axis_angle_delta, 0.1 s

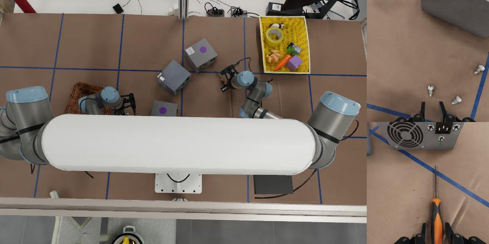R 498 -283 20, 23 15 -96, 56 -83 0, 38. L 309 335 57, 0 0 -100, -97 -25 0, 27. Camera -147 -9 1627, 25 -1 -97, 1 -100 1

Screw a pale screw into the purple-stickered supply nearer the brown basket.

right position: 0.0 0.0 0.0; rotation: -0.86 0.51 0.04 0.1; gripper: 3.8
left position: 0.2 0.0 -0.6; rotation: 0.04 0.79 0.61 0.3; gripper: 2.7
